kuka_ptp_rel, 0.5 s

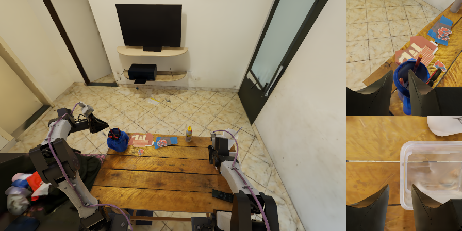R joints -3 74 39 -15 4 -6, 311 -292 81, 64 -10 -76, -1 -99 12, 32. L joints 32 114 98 -50 74 60, 441 352 214, 60 -76 -25, -77 -63 9, 23. Camera -88 -64 832, 70 2 -71, 3 -100 0

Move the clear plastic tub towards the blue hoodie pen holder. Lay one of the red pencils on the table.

R: PTP_REL {A1 -0.78, A2 5.11, A3 -2.20, A4 7.27, A5 -0.58, A6 -0.57}
R: GRIP(31.7)
L: PTP_REL {A1 -0.69, A2 -0.31, A3 -5.85, A4 8.54, A5 -0.25, A6 -3.75}
L: GRIP(21.6)
